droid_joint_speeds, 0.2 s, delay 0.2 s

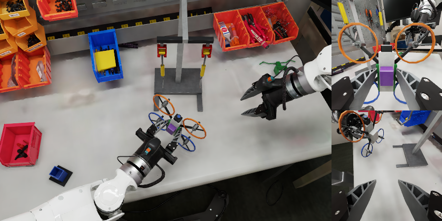R joints 73 -43 -88 -90 83 3 65, 436 -252 169, 19 58 -79, 96 -30 1, 50. L joints -27 -30 58 -132 -68 -26 23, 429 -15 142, 63 -77 -11, -78 -61 -14, 39. Camera 85 87 916, 46 -10 -88, -22 -98 0

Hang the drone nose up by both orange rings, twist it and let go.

[0.00, 0.00, 0.00, 0.00, 0.00, 0.00, 0.00, 0.36, 0.52, -0.51, -0.42, -0.07, 0.12, 0.05, 1.30, 1.00]
